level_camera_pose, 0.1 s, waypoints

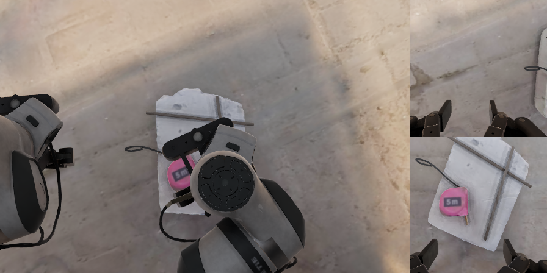R 16 968 66, -3 100 7, 91 -1 41, 89. L -297 962 103, 1 100 2, 100 -1 7, 56. Camera 1180, 0 99 16, 100 0 0
R504742266497600507591499541089 L426740276501600502600499507056

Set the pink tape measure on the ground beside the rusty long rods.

R497746268499600504591499541089 L426740276500600500600500505055
